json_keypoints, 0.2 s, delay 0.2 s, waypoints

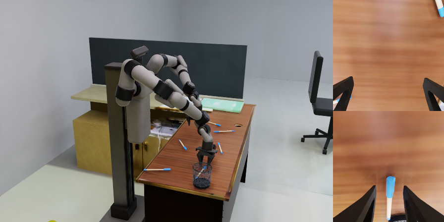R 472 -176 16, -5 -25 -97, 99 -14 -1, 35. L 341 186 89, -3 1 -100, -100 -1 3, 89. Base. Camera 746 -1626 857, -30 89 -34, 95 32 0
{"right": {"points": [477.3, -145.2, 132.0, 444.7, -171.9, 16.4, 499.1, -179.4, 15.8]}, "left": {"points": [344.4, 185.0, 209.1, 286.6, 185.3, 90.7, 395.5, 186.0, 87.6]}, "base": [0.0, 0.0, 0.000]}

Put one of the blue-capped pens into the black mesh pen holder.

{"right": {"points": [478.3, -146.1, 128.7, 444.8, -173.0, 13.3, 499.2, -180.6, 12.4]}, "base": [-0.8, 0.2, 0.000]}
